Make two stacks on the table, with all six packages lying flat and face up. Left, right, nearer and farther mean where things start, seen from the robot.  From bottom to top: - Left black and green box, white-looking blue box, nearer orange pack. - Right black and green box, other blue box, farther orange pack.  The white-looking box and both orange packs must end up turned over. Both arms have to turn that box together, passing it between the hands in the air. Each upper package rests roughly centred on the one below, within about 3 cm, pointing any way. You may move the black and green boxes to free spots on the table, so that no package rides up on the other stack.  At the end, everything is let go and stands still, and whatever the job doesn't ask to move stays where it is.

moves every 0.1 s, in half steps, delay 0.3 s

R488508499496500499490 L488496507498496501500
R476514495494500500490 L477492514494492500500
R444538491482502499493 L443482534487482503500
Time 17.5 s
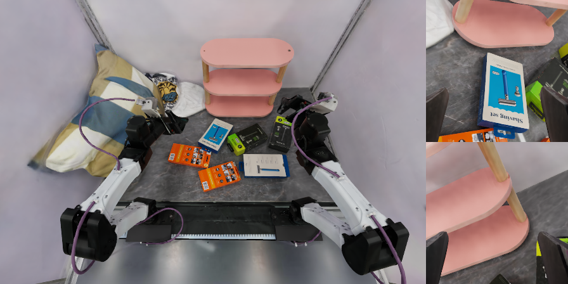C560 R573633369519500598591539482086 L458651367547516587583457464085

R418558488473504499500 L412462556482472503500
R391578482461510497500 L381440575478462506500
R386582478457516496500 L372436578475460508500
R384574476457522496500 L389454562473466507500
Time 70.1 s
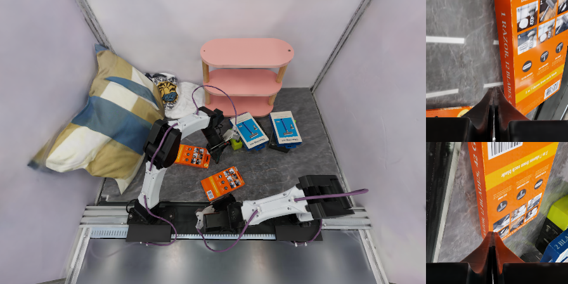C560 R507698297477579557468439572000 L499700337544577453523440424000

R505512491495494496500 L498482493494502498500
R506510493 L498484493
R505506497 L497486495
L497492495
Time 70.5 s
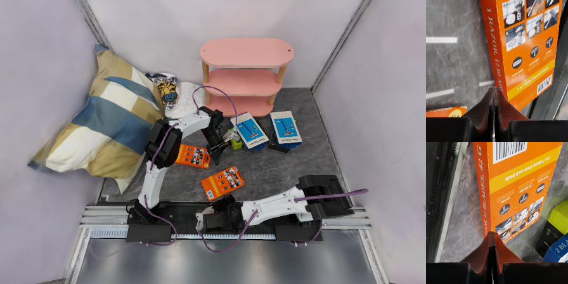C560 R506699297476580555466440573000 L499699335544574449520437425000

L497496497
hold
hold
hold
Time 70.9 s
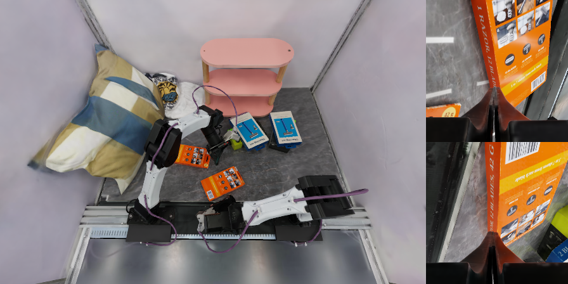C560 R507700296477581553464442573000 L499697334544573447519435426000

hold
L500502500500498500500
R502498501501498502500 L498502499500496500500
R502498499501492502500 L495502495501490498500
R504500499501488502500 L492504492500486500500
R502504499501486502500 L491514487500484500500
R496508499501486504500 L494512490504484499500
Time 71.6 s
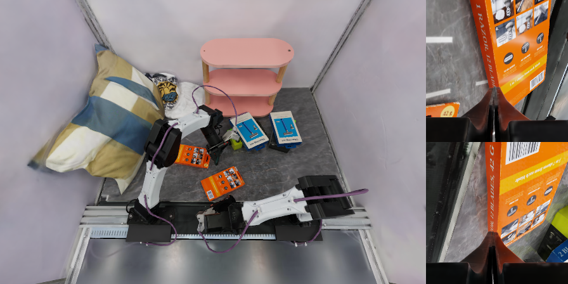C560 R507701296477581553464442573000 L499697334544572447519435427000

R492524500499488504500 L504518495510486494500
R490534499499492504500 L507526498510490494500
R485538502498494506500 L510528501508492494500
R484542504 L512528501508494494500
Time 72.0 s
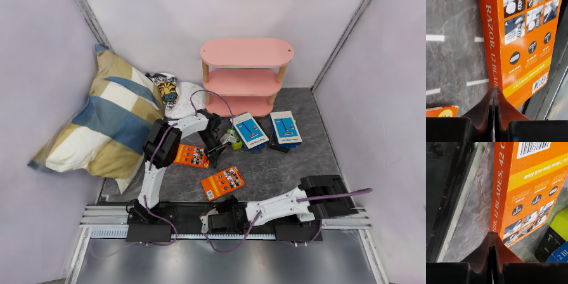C560 R509702296475581553460441570000 L496702332545572447525433430000

R488542507 L511520497505496495500
R489538509 L509516490505496497500
R486526515 L511510482
R483518522 L513506475
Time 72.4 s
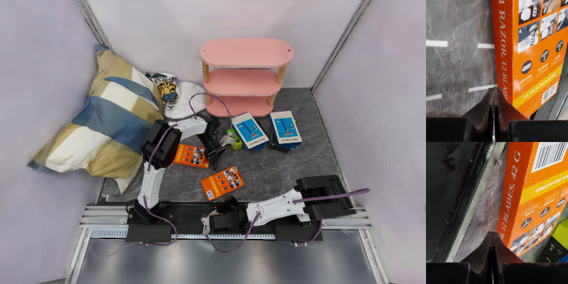C560 R508707296471580552458440569000 L497706332548572450526434429000

R484512529 L517498469
R485508531 L522490465
R484506527 L525484463
R483504522 L526480468505500495500
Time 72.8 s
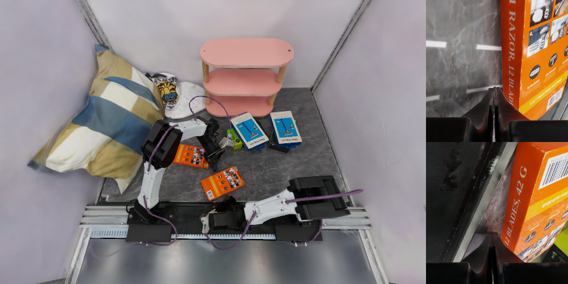C560 R507710298470580552458440569000 L496709330548572450528434430000

R484498514 L520482481505498495500
R484490514 L514484479
R482474514 L510486480
R481460515 L510486480
